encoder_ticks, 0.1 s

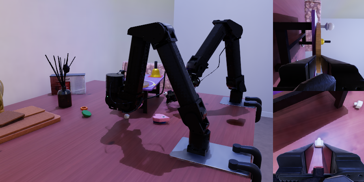R joints 59 105 53 -23 43 -111, 274 -76 20, 69 -18 -71, -26 -97 -1, 22. L joints 3 117 36 83 76 87, 359 162 127, 30 -95 0, 0 0 100, 10. Camera -182 944 362, 52 -81 -25, -84 -54 0
2719,3239,2654,1784,2536,781,22,2079,3379,2460,2990,2915,3037,10

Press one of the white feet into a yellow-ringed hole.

2717,3244,2650,1790,2533,777,0,2080,3387,2456,3003,2921,3030,0
